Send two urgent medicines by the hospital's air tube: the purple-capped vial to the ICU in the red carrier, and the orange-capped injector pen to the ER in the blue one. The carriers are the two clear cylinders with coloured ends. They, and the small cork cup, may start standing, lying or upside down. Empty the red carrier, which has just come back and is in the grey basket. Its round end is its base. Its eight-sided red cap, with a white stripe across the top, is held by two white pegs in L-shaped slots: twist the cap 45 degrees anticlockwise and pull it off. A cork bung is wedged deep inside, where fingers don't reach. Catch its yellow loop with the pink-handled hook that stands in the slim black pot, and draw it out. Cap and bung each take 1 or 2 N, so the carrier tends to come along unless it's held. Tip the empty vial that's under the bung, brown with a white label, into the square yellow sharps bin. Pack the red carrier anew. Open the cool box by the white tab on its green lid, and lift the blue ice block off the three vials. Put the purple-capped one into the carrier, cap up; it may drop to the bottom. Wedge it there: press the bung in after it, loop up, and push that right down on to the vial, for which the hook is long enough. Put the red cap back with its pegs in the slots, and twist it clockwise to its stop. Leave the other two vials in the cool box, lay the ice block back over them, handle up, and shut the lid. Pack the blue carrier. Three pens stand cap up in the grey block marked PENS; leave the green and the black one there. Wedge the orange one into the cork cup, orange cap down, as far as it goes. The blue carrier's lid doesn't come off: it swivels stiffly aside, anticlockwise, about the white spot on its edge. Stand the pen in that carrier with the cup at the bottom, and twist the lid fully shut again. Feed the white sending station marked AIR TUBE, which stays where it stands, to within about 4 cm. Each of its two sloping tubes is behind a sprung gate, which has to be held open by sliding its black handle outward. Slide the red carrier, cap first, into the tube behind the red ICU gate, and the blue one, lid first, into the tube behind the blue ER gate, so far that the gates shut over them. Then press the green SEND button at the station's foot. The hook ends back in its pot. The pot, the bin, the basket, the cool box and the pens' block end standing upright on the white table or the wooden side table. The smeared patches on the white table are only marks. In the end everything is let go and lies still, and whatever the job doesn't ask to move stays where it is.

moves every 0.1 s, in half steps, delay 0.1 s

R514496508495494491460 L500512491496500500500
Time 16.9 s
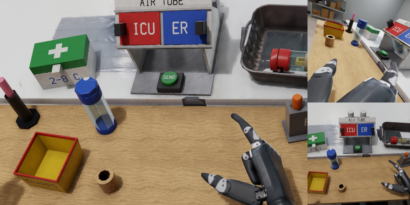C550 R492657352417512554548466581093e516664247 L404632351593487533465480592095e365656253

R529494516491488480460 L496528481492498502500
R562480537485478456463 L493554458484498504500
R586468551481468437483 L492578440475498505500
R602452560483464425492 L491592430469498506500
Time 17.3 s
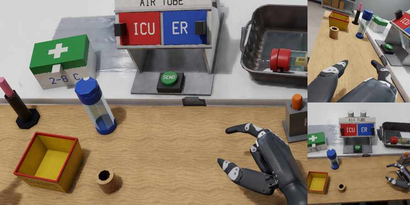C550 R497658355415531542533469589038e526660253 L403637347593490534465484592095e365655249

R607442564485464419500 L490592428470498508500
R607448564486468416500 L491574443478498505500
R609450568486472416500 L494554460483498503500
R602464564483476420500 L497532479489500501500
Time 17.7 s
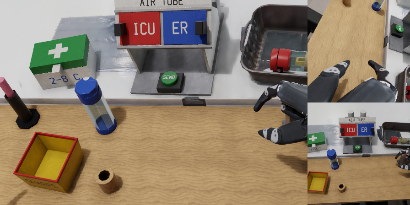C550 R513655363434574513493477597034e552642273 L402650336593498536464497593095e366650236

R597468563481482426500 L500518491494500501500
R571472550487488448500 L498510497
R547472540493494467500 L498510497
R523482521498498485500 L498510497e511504496
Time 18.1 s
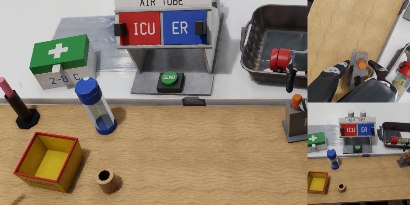C550 R527653371470595495475497597034e559623290 L402652334593498536464498593095e366650235

R510490510 L498510497e511504496
R505498502 L497506499
R506502499 L498504501
R504502500
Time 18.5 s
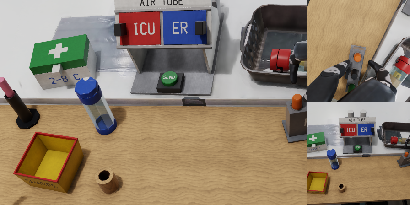C550 R529652373474596495474499597034e559620293 L402653334594499535465500594095e367650234

R504502500
hold
hold
hold
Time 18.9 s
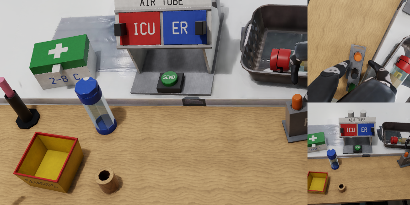C550 R529652373475597494474499597034e559620293 L402653334593499536464500593095e367650234

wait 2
R496512497
R496520497
R494526497
R493522495
R493520495
R494518497
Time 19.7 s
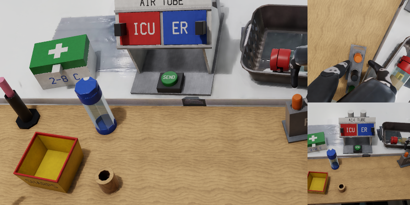C550 R529654373475597495475499597034e559621292 L402653334593499536464500593095e368650234

R494520497
R493522495
R493522495
R494518497498500501467
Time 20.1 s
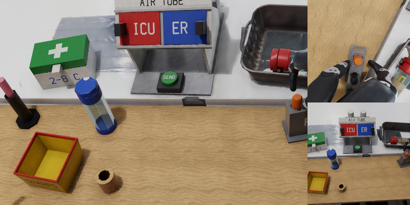C550 R528657373475597495475499597034e558623292 L402653334593499536464500593095e368650234

R496512497498500501467
R496506497500500500489
R496506497500500500489
R497506499500500500489
R499508498
R496506497
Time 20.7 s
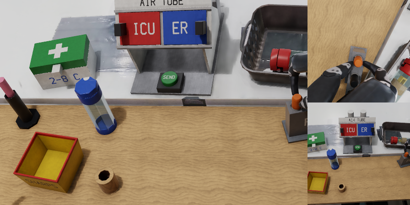C550 R528658373475597495475499597015e558623292 L402653334593499536464500593095e368650234

R498506497
R498506497
R499506498
R499504498
R499504498
R497506499
R497500499 L512492509504502503460
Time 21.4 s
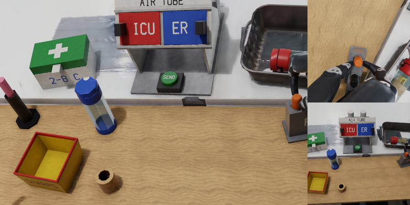C550 R528658373475597495475498597015e558623292 L402653334593499536464500593095e368650235

R497494499 L524484519508504502460
R498478501 L554460543517506502469
R499462503 L575446561522510502489
R500442504 L592428575526512502494
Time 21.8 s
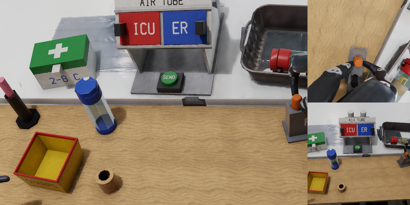C550 R528658372475597494475500597015e558623292 L408650339594501533467494594045e369653240

R502424508 L595426580529512502500
R503414510 L598422581531512501500
R505410509 L598422581531512501500
R500410509503500501490e520440516 L597422579529512502500
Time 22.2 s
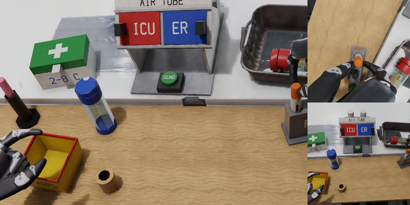C550 R527646372475596492475502597015e560617294 L428637354597499524476475594042e377661263

R499412510504500503490e520436516 L597422579529512502500
R482420512500500521490 L593424576529512502500
R464428513494502538490 L592426575528512501500
R440456515483504560490 L570440555521510500500
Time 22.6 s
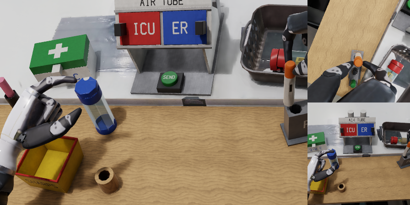C550 R524635372464593490475501597015e561612297 L443627367598499518483461590042e384662283

R416470514479502573490 L549454539516508500500
R405482514476502580490e459534525 L524476519509502500500
R401490512472502582490e454542521 L509490509
R409492514473504579490
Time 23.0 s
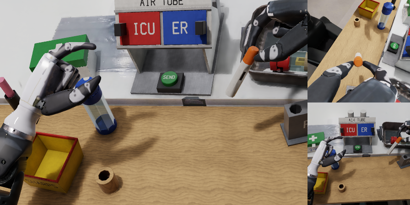C550 R509628374424561479475503597015e555616301 L451620373599498514487453587042e389660295

R407490513475504583490
R397494509473502584490
R392498508473500584490
R394498507474500581490e407572501
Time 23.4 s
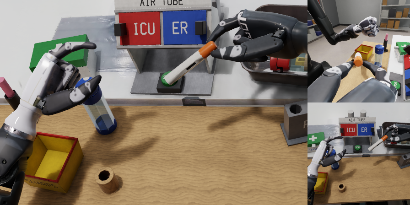C550 R493624377403508476476506597015e542628303 L451619373599498514487453587042e389660295

R395496506474500581490e402566497
R423500502482500558490
R444500502488498541490
R473494501496500521490
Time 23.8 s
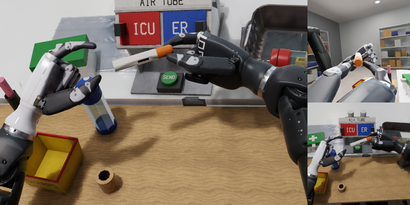C550 R477624378410461479473509596015e527639303 L451619373599498514487453587042e389660295

R489492501499500507490
R500490500
R504490503
R505490502
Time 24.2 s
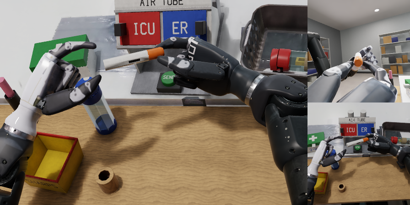C550 R474624378413456479473509596015e523641302 L451619373599498514487453587042e389660295

R505492502
R504492503
R503494501
R503496501
hold
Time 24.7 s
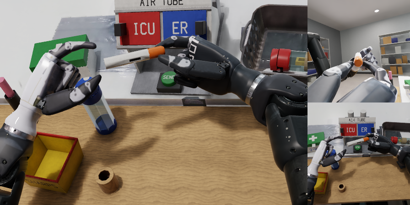C550 R474624378413455480473509596015e523641302 L451619373599498514487453587042e389660295

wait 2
L510504501501502497500
L518506504502502492500
L528506505501502490500
L530502504501502493500
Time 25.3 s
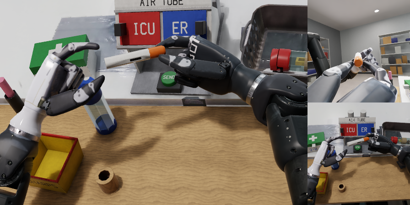C550 R474624378413455480473509596015e524641302 L453620374599495513486452587042e391660295

L527500503
L523500503501500497500
L520500503
L519498501
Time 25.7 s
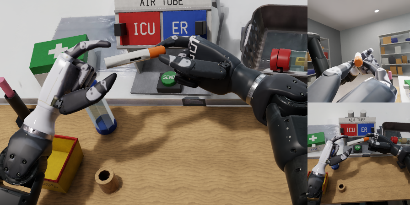C550 R474624378413455480473509596015e524641302 L457621375599492513484453587042e395661296

L517496502
L517496502
L513498502
L507498501501500497460
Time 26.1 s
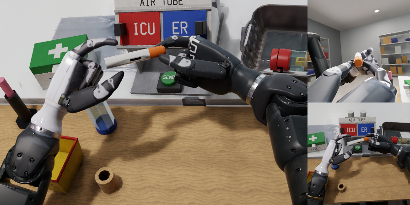C550 R474624378413455480473509596015e524641302 L460621375599491513485452587042e397660296

L503500501502500499460
L503500501500500500489e495498503
L502500499500500500491
L502498499500500500491
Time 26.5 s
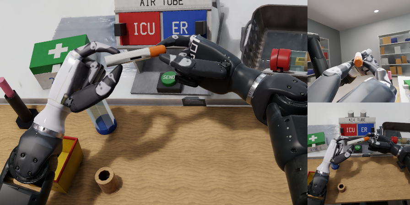C550 R475624379413455480473509596015e524641302 L461621375599491513484452586013e397660297

L500500500500502500491
hold
hold
hold
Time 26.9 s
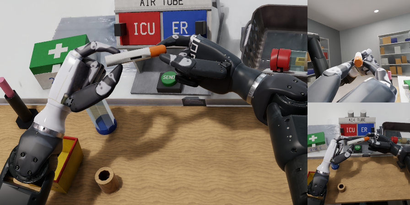C550 R475624379413455480473509596015e524641302 L461620375599491513484452586013e397660297

hold
R500500500500500500530
R500500500500500500530
R500500500500500500521
R500500500500500500506
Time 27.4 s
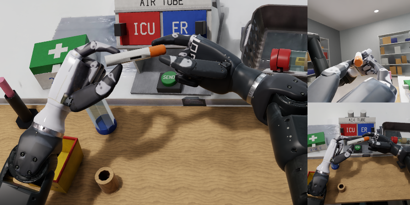C550 R475624379413455480473509596035e524641302 L461620375599491513484453587013e397660297

hold
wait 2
R508506502
R518510504
R535518510
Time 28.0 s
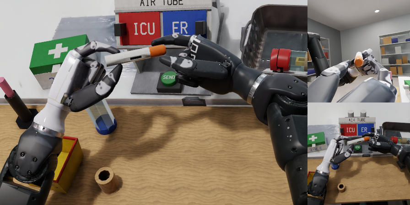C550 R475624378413455479473509596037e524641303 L461620375599490513484452587013e397660297

R551524513
R547520515 L495506496501504511491
R537510514 L490514490503508521490
R518500508 L476530477507518546490
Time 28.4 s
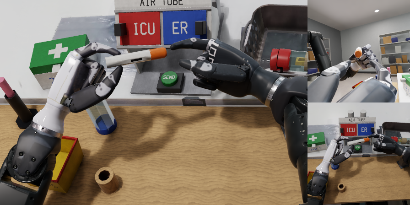C550 R482629380413455479473509596037e525638305 L460621374599494511488452587013e394659298

R507498505 L468542467510528563490
R504496503 L455548465512530576490
L454548466514532579490
L454548464514534579490
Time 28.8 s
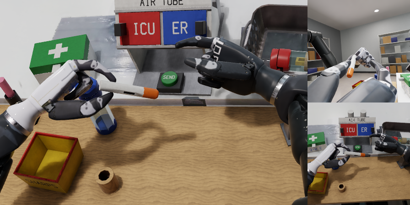C550 R484629381413455480473509596037e526636306 L455630367593536492526450583013e376653305

L455548465514534579490
Re512492500 L456546467516534578490
Re513492502 L458544466516534578490
R504504503 L462540469515532572490
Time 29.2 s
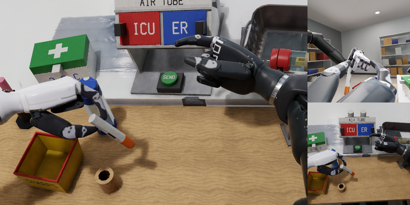C550 R484628380414454479472508596037e526636306 L447642359557579478568470567013e361639317

L468534472514530566490
L480522481510522547490
R497502499 L489512488508514530490e496448539
L494504497503506514491e492464523
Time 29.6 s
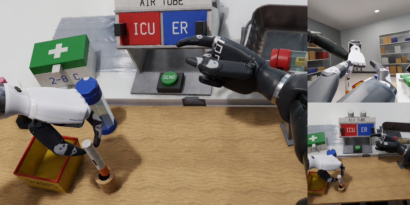C550 R484628381413455479473509596037e527636306 L441649353518596477585497552013e359628326

L495500503503502505491
L502496503
L503498501
hold
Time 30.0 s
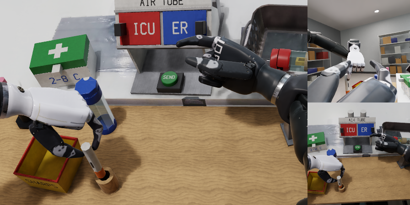C550 R484629381413455479473509596037e527636306 L440649353513597478586500551013e358624329

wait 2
L499502503501500497491
L497506504501500493491
L497512502
L493520499e486498492
L496520500e488496495
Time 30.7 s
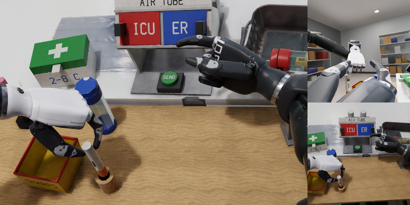C550 R484629381413455480473509596037e527636306 L441650354517596479586496550013e358624328

L493516499500500500491
L497514499
L497516499
L497520499
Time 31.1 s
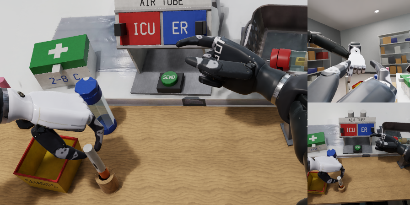C550 R484629381413455480473509596037e527636306 L440652354518596479586495550013e356624327

L497518499
L499516498
L501518497
L501520497
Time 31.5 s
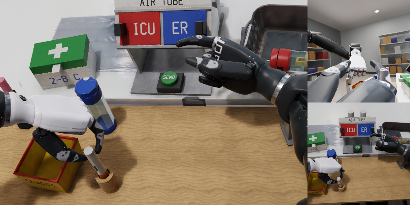C550 R484629381413455480473509596037e527636306 L440655354517596479586495551013e356625326

L501518497
L501516497
L499518498
L499522498
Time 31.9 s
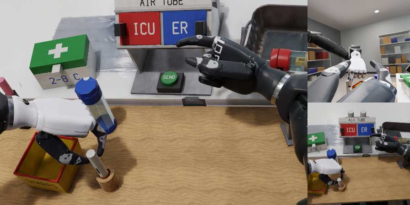C550 R484629381413455480473509596037e527636306 L440657354518596479586495551013e356626325

L498522497
L500520496
L500518496
L500514496
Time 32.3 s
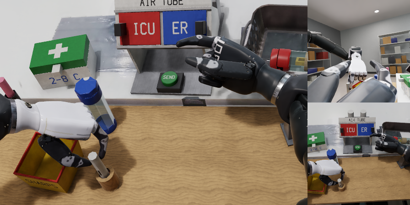C550 R484629381413455480473509596037e527636306 L440660354518596479586495551013e356627324

L498510497
L498508497
L498508497
L499508494
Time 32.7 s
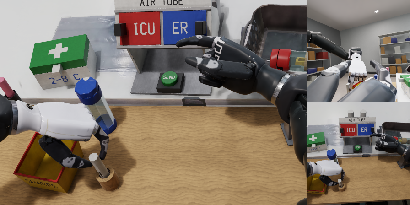C550 R484629381413455480473509596037e527636306 L440660354518596479586495551013e357628324

L498508497
L498506497
L498506497
L498506497
L498502497
L498498497
L498498497498500501531
L498498497498500501531
L499500498498500501522
L500496500500500500505
L501494502
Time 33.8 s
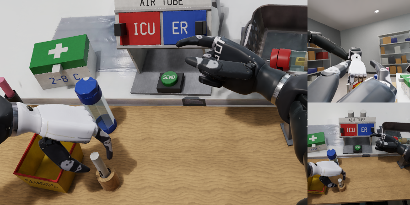C550 R484629381413455480473509596037e528636306 L440661354517596479586496551035e356628324

L501494502
L501494502
R489508501500504496530 L499484503
R480516502501506490530 L497474504
R456536499502514478516 L488452516501500502500
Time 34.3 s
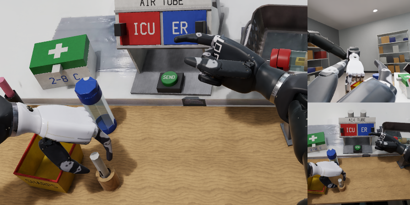C550 R483629382412457481475509597057e527636305 L440660353517596477586497550035e356627325

R436558501502524467500 L478434526502498503500
R417574496503530460500 L458424548508494510540
R405584494502532458500 L445426561511492515540
R397586491502532458500 L432434575514492522537
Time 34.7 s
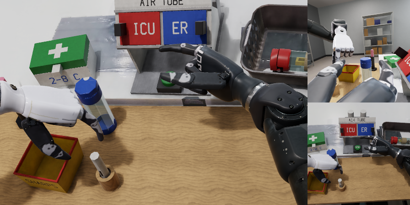C550 R472639385402483500498509600064e526643300 L435650358513597478586501552062e354619328

R392584491502532458500 L426442580515494526521
R393576493503532460500 L430458580514494529511e487410530
R393568493502530462500 L435470580515494531500e496412530
R414548493502520474500e437514498 L452482561512498525500
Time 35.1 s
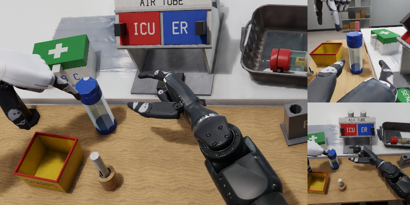C550 R455656386405516525526503597064e516650294 L421642371496599485582512556088e352606333

R432528492498510485500e452504504 L471486546508498518500
R467512498498506492500 L488494523503500510500
R487502501 L496498509e500480504
R495500498 Le497484502
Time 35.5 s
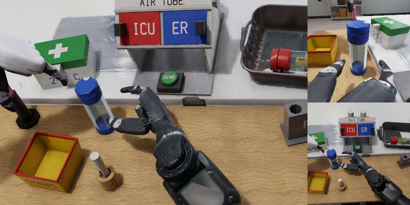C550 R445662385409526532533500594064e508651294 L416640378485598489580519557088e352599336

L499496503
L500494504
L502496503
hold
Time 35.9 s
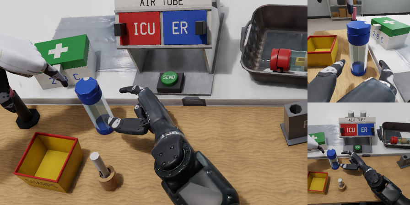C550 R445662385409526532533500594064e508651294 L415640378484598489580519557088e352598336

hold
hold
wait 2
R489504504
R479510507
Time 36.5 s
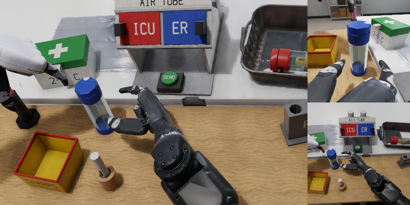C550 R444662385409526532534500594064e507651294 L416640379485598489580518557088e352597336

R468510509
R465504511
R466502510
R470500508
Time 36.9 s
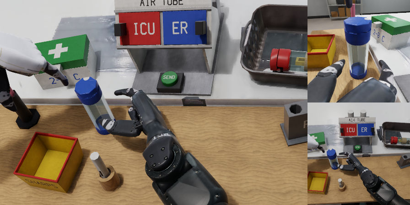C550 R440665386409526533534501594064e503651295 L416640379485598489580518557088e352597336

R476500506
R480500504e495488516
R482498505e498486517
R487498510
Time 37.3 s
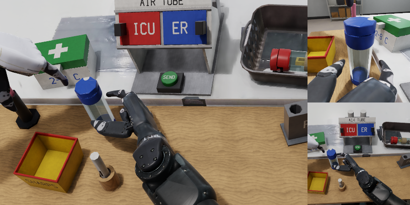C550 R435666387409526532533501594064e500649297 L416640379485598489580518557088e352597336

R490496510
R490496506501498502460
R492494502501498502460
R497496502501500502460
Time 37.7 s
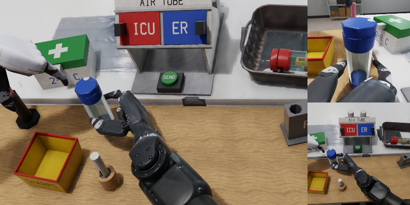C550 R434666388409526533534500594044e499648299 L416640379485598489580518557088e352597336

R498496501501500502463
R497496499501498502463
R497498499501498502463
hold
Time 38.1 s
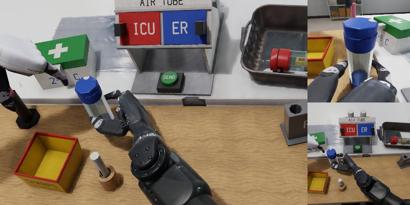C550 R434666388409526533534500594041e499648299 L416640379485598489580518557088e352597336

hold
hold
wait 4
L499510503
L498520505
